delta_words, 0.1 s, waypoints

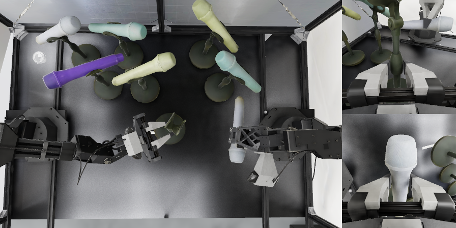R 219 737 -19, -31 95 0, -94 -30 15, 34. L 11 740 15, 91 19 36, 37 2 -93, 24. Camera 927, 1 100 8, 100 -1 0

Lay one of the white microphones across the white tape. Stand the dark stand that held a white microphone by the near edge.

R right 12 down 51 away 14 tipaway 6 ccw 3 tipright 10 close 34 L left 9 up 18 near 47 tipaway 1 cw 6 tipright 2 close 24
